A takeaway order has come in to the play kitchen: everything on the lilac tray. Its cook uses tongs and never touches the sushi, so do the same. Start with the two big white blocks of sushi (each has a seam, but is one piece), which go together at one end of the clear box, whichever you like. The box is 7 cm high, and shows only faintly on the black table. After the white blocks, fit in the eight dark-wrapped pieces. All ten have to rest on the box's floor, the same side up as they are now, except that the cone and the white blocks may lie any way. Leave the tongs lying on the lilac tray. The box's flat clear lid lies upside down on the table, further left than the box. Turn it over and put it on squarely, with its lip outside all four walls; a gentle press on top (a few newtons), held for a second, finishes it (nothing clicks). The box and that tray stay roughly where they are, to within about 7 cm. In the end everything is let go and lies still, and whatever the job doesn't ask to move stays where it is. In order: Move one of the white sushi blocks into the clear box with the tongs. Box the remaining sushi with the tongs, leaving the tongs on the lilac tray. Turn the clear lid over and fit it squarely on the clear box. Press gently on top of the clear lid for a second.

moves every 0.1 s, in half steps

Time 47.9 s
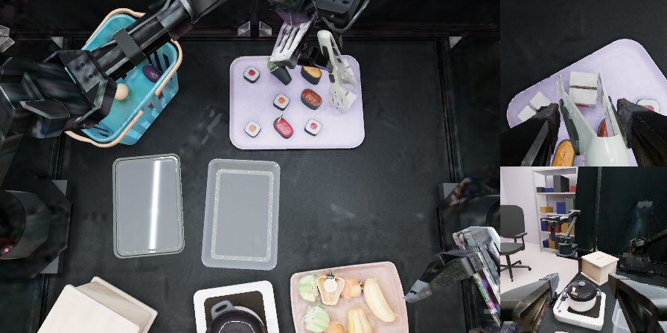C579 R543602221406500465535502406056 L535633320569566471455507411033

L509530489502502504500
L509532489
L506522487
L508508485
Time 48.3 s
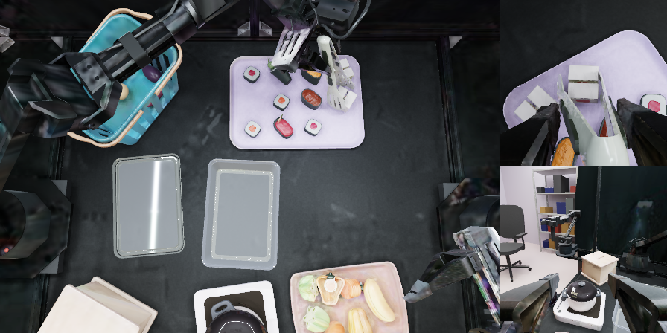C579 R543602221406500465535502406056 L535638320568568472456507411033

L506500484
L506500484
L506500484
L506500484
L505500488
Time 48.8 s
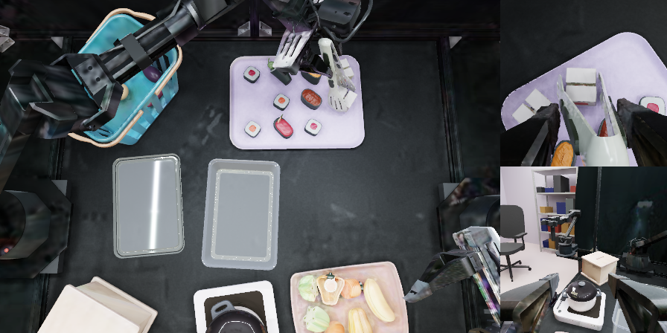C579 R543602221406500465535502406056 L536638319568568471455507411033

L502500491
hold
hold
hold
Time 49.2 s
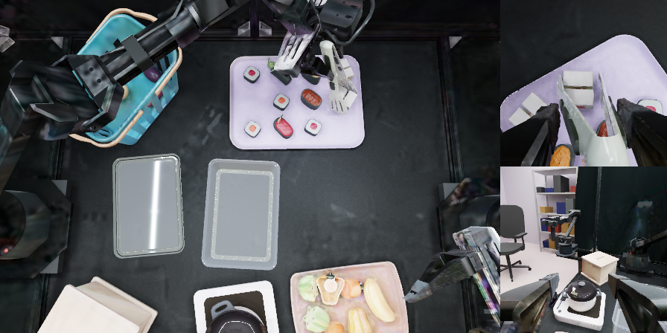C579 R543602221406500465535502406056 L536638318567568471454507411033

L499500502502500501467
L499500502502500501467
L499498502500500500472
L499498502500500500472
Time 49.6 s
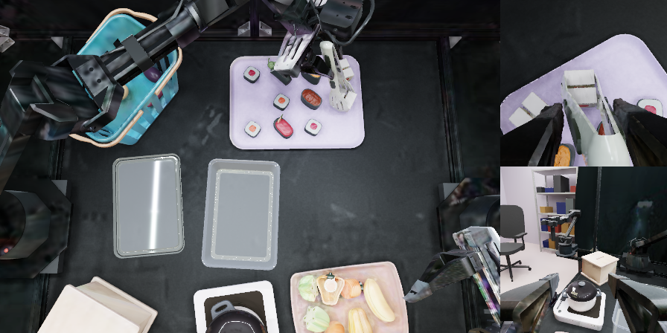C579 R543602221406500465535502406056 L536638318567568471454507411028

L499498502500500500472
L499484502498498499490
L496470502498496499490
L492446491497478500490
L489422479496460502490
L461408450497462500490
